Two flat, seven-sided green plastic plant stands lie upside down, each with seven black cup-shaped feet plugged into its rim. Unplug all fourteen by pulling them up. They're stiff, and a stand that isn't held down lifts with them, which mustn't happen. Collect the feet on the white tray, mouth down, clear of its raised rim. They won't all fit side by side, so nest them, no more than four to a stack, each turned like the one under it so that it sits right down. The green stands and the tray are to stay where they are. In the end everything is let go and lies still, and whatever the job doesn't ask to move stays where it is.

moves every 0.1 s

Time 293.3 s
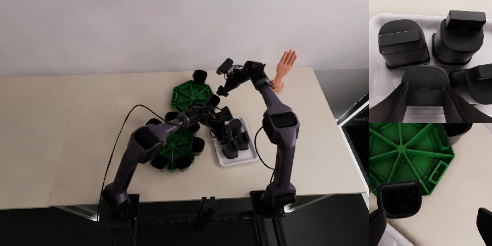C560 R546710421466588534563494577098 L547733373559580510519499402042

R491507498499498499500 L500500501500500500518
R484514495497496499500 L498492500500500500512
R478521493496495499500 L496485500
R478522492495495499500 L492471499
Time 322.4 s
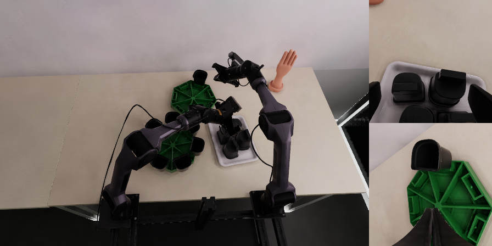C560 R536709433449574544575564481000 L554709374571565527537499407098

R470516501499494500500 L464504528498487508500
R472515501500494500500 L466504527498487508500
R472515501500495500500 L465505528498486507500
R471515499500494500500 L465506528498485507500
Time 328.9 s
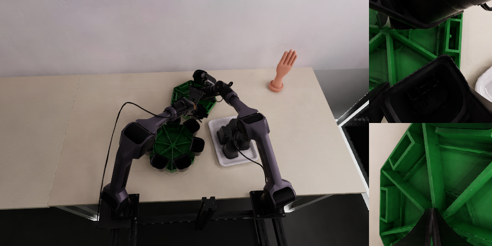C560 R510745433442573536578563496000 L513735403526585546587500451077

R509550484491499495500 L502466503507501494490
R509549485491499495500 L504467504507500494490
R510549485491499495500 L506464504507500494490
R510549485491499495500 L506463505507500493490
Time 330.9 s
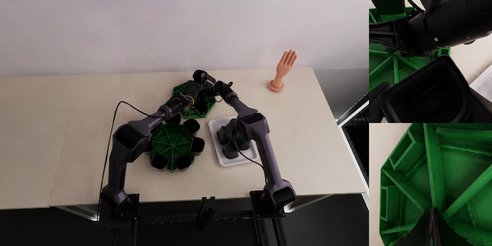C560 R510745433442573536577563496000 L514720405533577555587497451077

R510549485491499495500
R510549485491499495500
R510549484491499495500
R510549484491499495500
R508534489493499496500 L499496500499499499490
R505520493496500498500 L498491499
R503508497497501499500 L497487498498499499490
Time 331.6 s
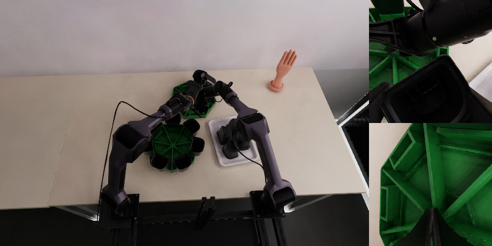C560 R510745433442573536577563496000 L514719404534577554587497451077

R503506497497501499500 L497487499
R502493498498501500500 L495485497494497496490
R502479499500501500500 L493482494490496492490
R501476499 L492484494490496492490
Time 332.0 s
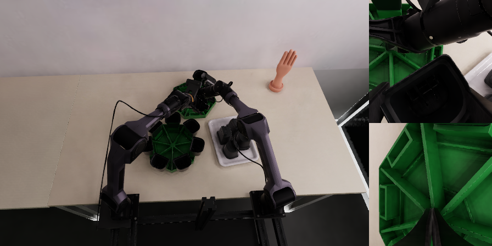C560 R510745432443575534578562493000 L514715402536579550588489453077

R510471502503507500500 L492485493488495489490
R518465506507513500500 L493487491486495487490
R528461508511519500500 L495488489483495485490
R535458509515523500500 L497488488483496484490
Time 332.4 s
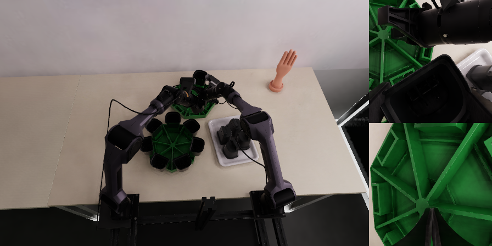C560 R517742428451578539579559484000 L512712398545580539587470461077

R539457507517523500538 L498488488484496484490
R541458504517522499538 L499488488485496483490
R532462505515517500527 L499491490488497487490
R531462503515515500507 L499494490489497489490
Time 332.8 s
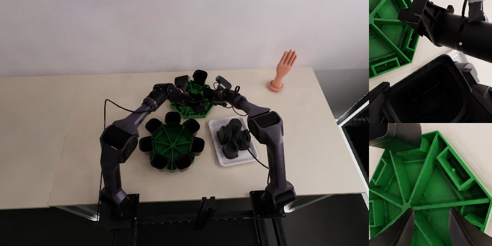C560 R529737426464575555578557474037 L512708395557577530582451471077

R534461500517515500500 L499496489488497489490
R533461500516514500500 L498497490488498489490
R534458498518513501500 L498496490488497489490
R534455495519513501500 L498496490488497489490
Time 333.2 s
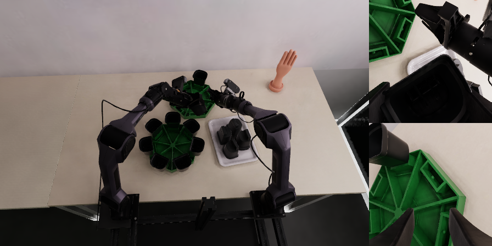C560 R538733421473570567576557470037 L512707392564573524577439481077

R534454494520512501500 L499495490488497489490
R531451491522510504500 L498496489487497489490
R527448488523508506500 L498496489487496488490
R522449489522506507500 L498496489488496489490
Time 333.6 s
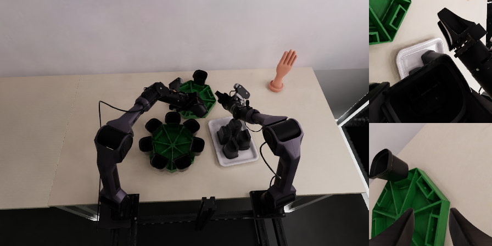C560 R547726415480560577574561472037 L512706390570568519571430492077

R515447486522502508500 L498496489487496489490
R509445482523500511500 L497496488486496488490
R506450484520499510500 L497496490487497490490
R498451482519496512500 L497497489486496489490
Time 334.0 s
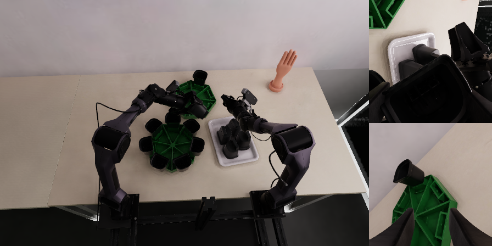C560 R550716407475545586569571483037 L511705387577562515562421507077

R494451478519493514500 L497497488484495488490
R494457483516494513500 L497497489486496490490
R489458480514492514500 L497497489485495490490
R486458476513491515500 L496496488484495489490
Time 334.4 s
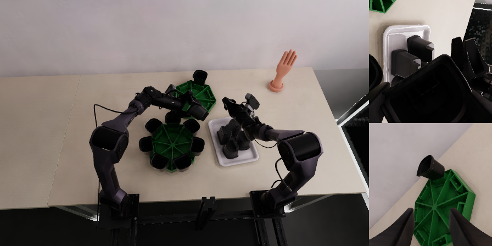C560 R548710400465534587562578494037 L511705384581557512554418520077

R488462481512493513500 L497496490487496490490
R486463479511491514500 L497495490486495489490
R482464475510488515500 L496495489484494488490
R484467479509490513500 L497495491487496490490
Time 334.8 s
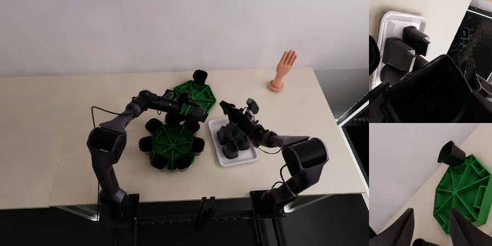C560 R542705390451524584551586505037 L509705381586549510543418538077

R483467477508489514500 L496494491486495489490
R481467474507488515500 L496492491484495488490
R485470479506490513500 L497493492487496490490
R483471478505490513500 L496490493487495488490
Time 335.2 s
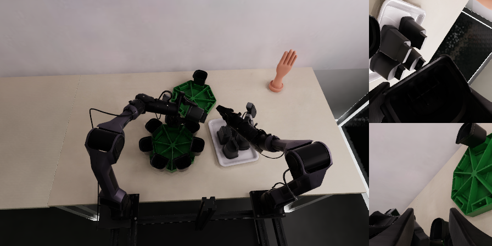C560 R537702383439518577541591511037 L508704379590543509532421552077

R481472478505489513500 L496489494488495488490
R483473480505490512500 L496489495489495488490
R482473482504490511500 L496487497490496488490
R483474485504491511500 L495486498491496488490
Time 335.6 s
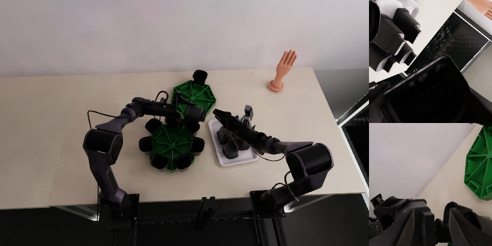C560 R532700377431514570532594512037 L507702378593535511521424562077

R484475488504492510500 L495486499492496489490
R486476490505494509500 L496486499494497490490
R488477492505495508500 L497488498495498491490
R490479496505496507500 L497488499496498491490
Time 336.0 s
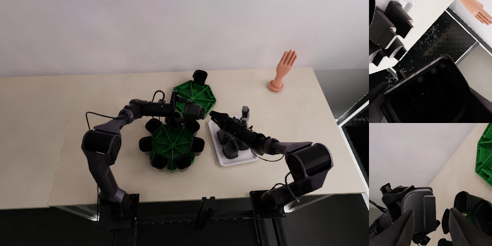C560 R527698374426511566526595514037 L506700379595529514512427567077

R490480499504497507500 L497487500496498491490
R490481501504498506500 L496486501496498491490
R489480503504498506500 L496485501497498491490
R491480504505499506500 L496487500497499492490
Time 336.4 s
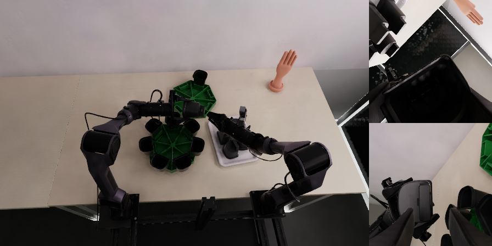C560 R524698372423511563525596514037 L505697380596524517505428569077

R495481504505500506500 L498490499498500494490
R497482504505500505500 L498492498499501495490
R499480505505501505500 L499493498499501496490
R499479505505501506500 L499494498499501496490
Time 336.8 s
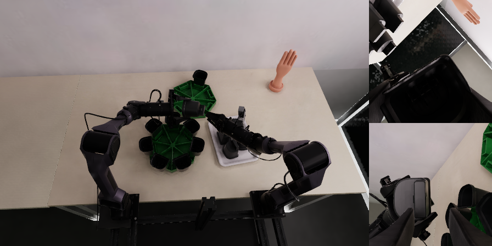C560 R524698373423511563524596514037 L505696380596522517504429570077

R499480505505501506500 L499494498499501496490
R499482504505501505500 L499495498499501497490
R500488502503500503500 L500497499
R500493500
